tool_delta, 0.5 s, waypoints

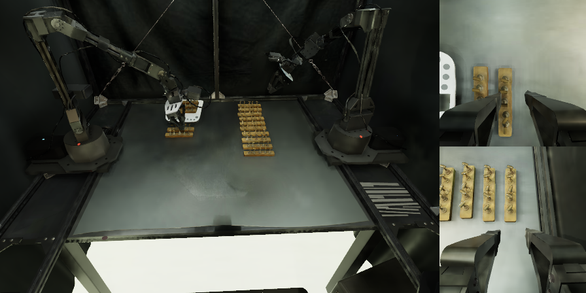R 236 499 1069, -64 77 0, 0 0 100, 27. L -150 528 808, 30 95 0, 2 0 -100, 27. Camera 588, 0 62 79, 100 1 0

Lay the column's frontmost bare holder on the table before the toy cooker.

R500500500500500500499 L686578547500502501506
